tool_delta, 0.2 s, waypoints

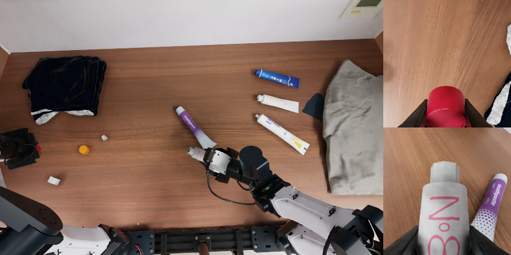R 40 710 176, -76 46 45, 37 -25 89, 37. L -487 676 193, -13 96 25, -28 -28 92, 29. Camera 796, -1 93 36, 100 1 0

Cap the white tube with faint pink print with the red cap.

R522498507503506495481 L525504493500513501489
